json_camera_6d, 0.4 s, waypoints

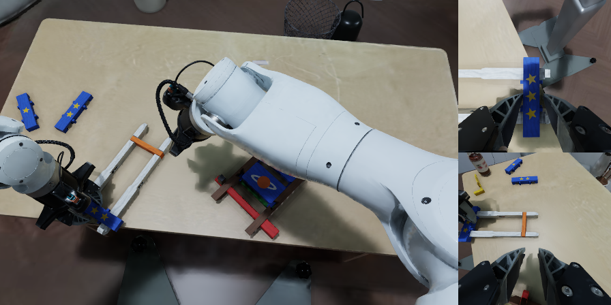R -98 -39 701, -44 14 89, 51 -78 37, 21. L -301 129 729, 21 52 83, -51 78 -36, 33. Camera 745, 0 -41 -91
{"right": {"position": [-0.098, -0.039, 0.701], "rotation": [-0.744, -0.611, -0.269, 0.506, -0.779, 0.370], "gripper": 0.021}, "left": {"position": [-0.301, 0.129, 0.729], "rotation": [0.836, 0.344, -0.428, -0.507, 0.783, -0.359], "gripper": 0.033}}

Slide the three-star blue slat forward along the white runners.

{"right": {"position": [-0.098, -0.039, 0.701], "rotation": [-0.743, -0.612, -0.270, 0.507, -0.779, 0.370], "gripper": 0.022}, "left": {"position": [-0.307, 0.136, 0.726], "rotation": [0.837, 0.342, -0.427, -0.505, 0.784, -0.362], "gripper": 0.033}}
